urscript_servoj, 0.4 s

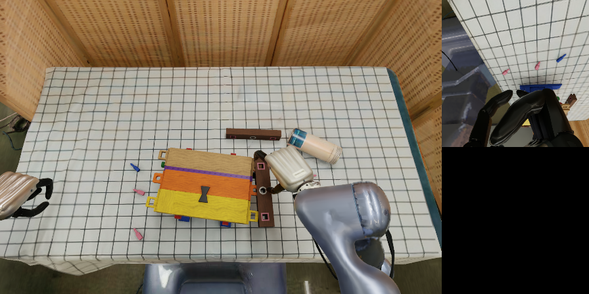R joints 94 -89 -57 -117 -29 107 16, 396 -139 186, -8 61 -79, 91 37 20, 77, tips -28 86 125, -38 149 137, -40 85 90, -52 87 72, -66 87 59. L joints -52 -50 48 -99 76 82 -16, 319 406 203, -7 -49 -87, 99 -17 1, 6, tips 13 99 102, 38 109 132, 33 85 81, 45 87 64, 61 89 53. Camera 204 -32 850, 37 1 -93, 1 -100 -1
servoj([1.6407, -1.5536, -0.9961, -2.0393, -0.5110, 1.8715, 0.2825]) # right
rq_move(67) # right
set_thumb([-0.028, 0.086, 0.125]) # right
set_index([-0.038, 0.149, 0.137]) # right
set_middle([-0.040, 0.085, 0.090]) # right
set_ring([-0.052, 0.087, 0.072]) # right
set_little([-0.066, 0.087, 0.059]) # right
servoj([-0.9105, -0.8734, 0.8386, -1.7341, 1.3227, 1.4227, -0.2829]) # left
rq_move(240) # left
set_thumb([0.013, 0.099, 0.102]) # left
set_index([0.038, 0.109, 0.132]) # left
set_middle([0.033, 0.085, 0.081]) # left
set_ring([0.045, 0.087, 0.064]) # left
set_little([0.061, 0.089, 0.053]) # left

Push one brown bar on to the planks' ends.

servoj([1.5154, -1.5520, -1.1837, -1.7302, -0.8198, 1.9350, 0.3418]) # right
rq_move(49) # right
set_thumb([-0.028, 0.087, 0.125]) # right
set_index([-0.038, 0.148, 0.137]) # right
rq_move(245) # left
set_thumb([0.013, 0.098, 0.103]) # left
